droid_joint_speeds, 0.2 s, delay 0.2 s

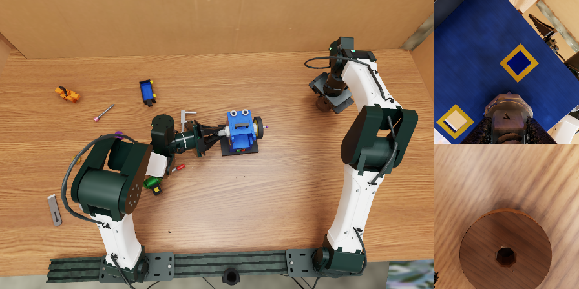R joints -8 142 122 -61 10 49, 506 -358 50, 13 -21 -97, -84 -54 1, 84. L joints -14 120 42 59 57 -120, 374 19 89, 31 -93 -18, 72 10 69, 18. Camera 62 39 785, 37 -2 -93, -3 -100 1

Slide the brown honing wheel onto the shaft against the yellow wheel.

[0.00, 0.02, -0.04, 0.08, 0.00, -0.02, 0.06, 0.00, 0.00, 0.00, 0.00, 0.00, 0.00, 0.92]
